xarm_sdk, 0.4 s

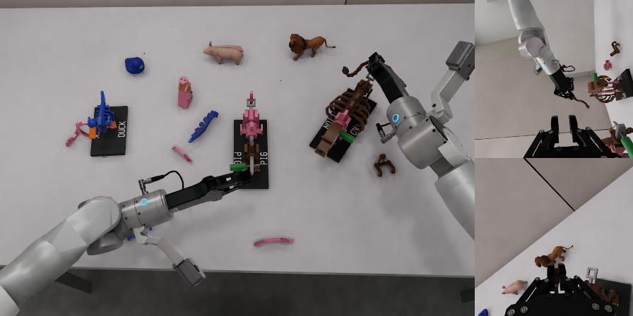R 656 -278 176, 95 10 -31, -13 -75 -64, 5. L 424 -19 165, 28 -95 11, 16 -7 -98, 15. Camera 156 -5 848, 41 0 -91, -3 -100 -1
right.set_servo_cartesian([655.7, -278.4, 176.0, -115.4, -44.5, -65.7])
right.set_gripper_position(64)
left.set_servo_cartesian([424.0, -19.5, 164.8, -83.5, 7.7, -162.8])
left.set_gripper_position(176)

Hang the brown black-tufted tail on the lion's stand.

right.set_servo_cartesian([697.8, -304.0, 173.3, -127.6, -52.5, -63.7])
right.set_gripper_position(0)
left.set_servo_cartesian([423.9, -19.6, 164.8, -83.6, 7.7, -162.8])
left.set_gripper_position(175)
